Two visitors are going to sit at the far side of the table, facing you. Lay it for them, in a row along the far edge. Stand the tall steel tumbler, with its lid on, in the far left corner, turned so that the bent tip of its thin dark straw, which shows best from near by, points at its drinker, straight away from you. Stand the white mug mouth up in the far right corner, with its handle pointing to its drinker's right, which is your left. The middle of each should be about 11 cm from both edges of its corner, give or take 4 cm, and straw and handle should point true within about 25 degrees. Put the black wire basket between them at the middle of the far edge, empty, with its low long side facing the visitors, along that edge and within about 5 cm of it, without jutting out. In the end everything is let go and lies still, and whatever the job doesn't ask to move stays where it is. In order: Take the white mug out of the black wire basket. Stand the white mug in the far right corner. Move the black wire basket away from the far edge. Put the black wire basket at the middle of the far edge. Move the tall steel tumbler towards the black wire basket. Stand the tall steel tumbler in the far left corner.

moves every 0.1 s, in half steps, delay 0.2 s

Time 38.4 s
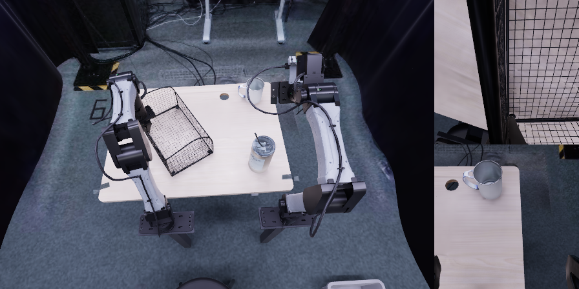C561 R552659390497572569600499505097 L422701377505599489582502557003

L603458575519424480498
L607456585521418481498
L608452594523416481498
L608452597525416479498
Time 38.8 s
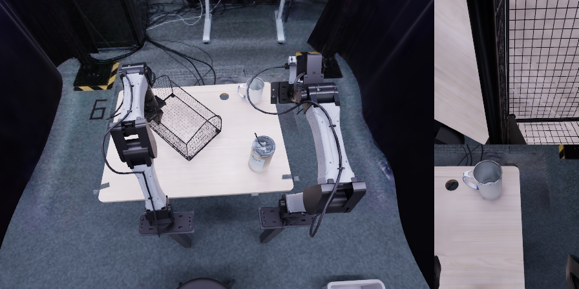C561 R552659390497572569600499505097 L433699386507600494564500577003

L608452597525416477498
L604446599528418476498
L599440602530422474498
L582450592527436477498
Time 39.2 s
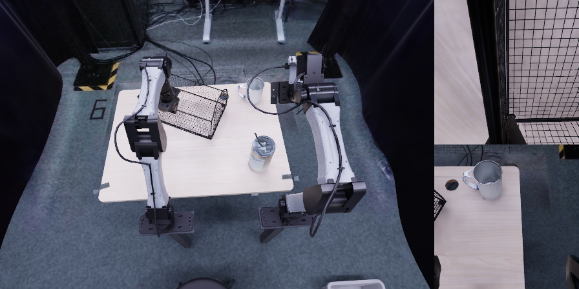C561 R552659390497572569600499505097 L448699399509600503531495595003

L566462576523450481498
L545472553516468486498
L531476539512480487498
L521480525509488491498
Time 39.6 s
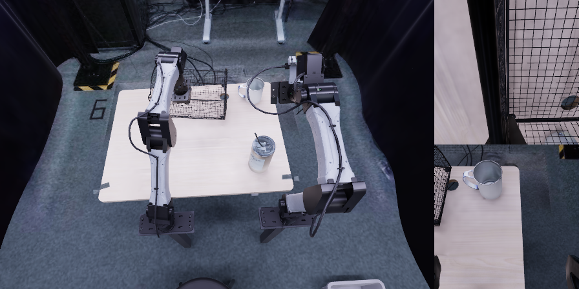C561 R552659390497572569600499505097 L459701411512599511505489599003

L518482519507492493498
L515486510505496495498
L512496504501498496498
L508494503
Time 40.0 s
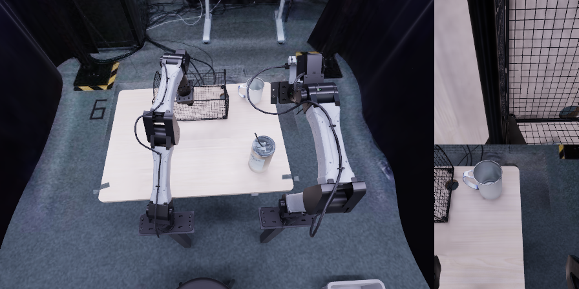C561 R552659390497572569600499505097 L462707414513599507496494600003

L508492503
L508490503
L508492503
L508492503
L508490503
L506492503
L506492503
L506492503
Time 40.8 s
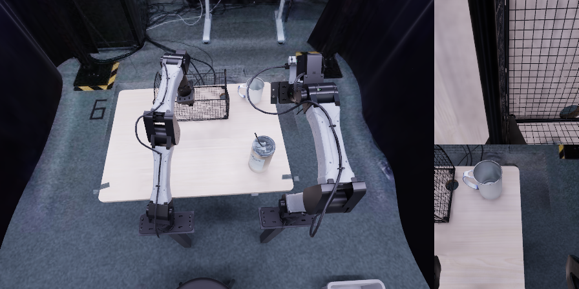C561 R552659390497572569600499505097 L462707414514599506496494600003

L506492503
L504492503
L501492504
L501492504
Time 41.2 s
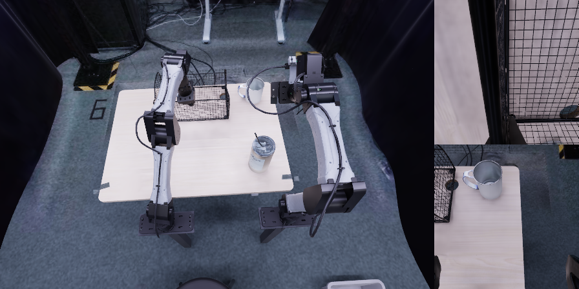C561 R552659390497572569600499505097 L463707414514599506495494600003

L499492504
L500492502
L500492502
L500492502
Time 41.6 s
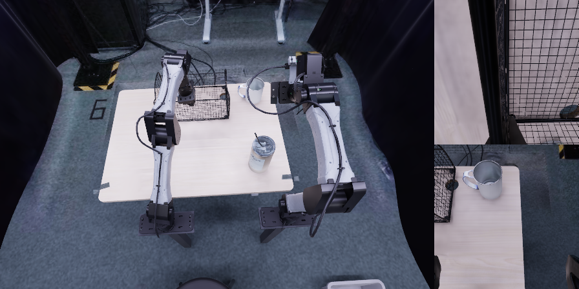C561 R552659390497572569600499505097 L463707414514599506495494600003

L500492502
L500492502
L500492502
L500494502
L500494502
L500494502
L500494502
L500494502
L500494502502500500540
L500494502502500500540
L499498492496500501535
L498508488492500501512
L499510492494500501506
